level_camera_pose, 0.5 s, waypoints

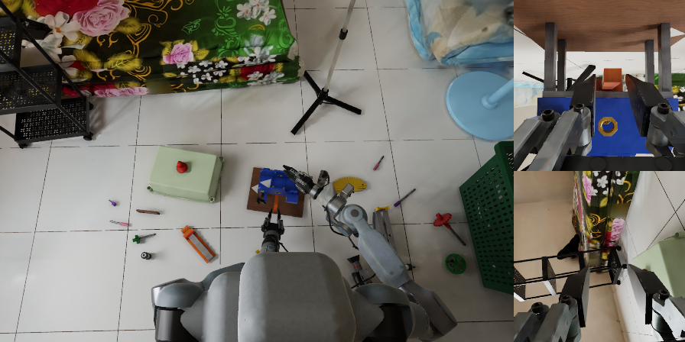R 109 1188 409, -73 19 65, 12 98 -16, 35. L 81 1418 306, 14 50 86, -99 1 15, 26. Camera 1515, 0 95 32, 100 0 0
R527797352427519565512598484035 L520855327514550586401501515026

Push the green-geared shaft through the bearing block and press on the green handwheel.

R553806340445542572525591466101 L519850319512562577401500515030
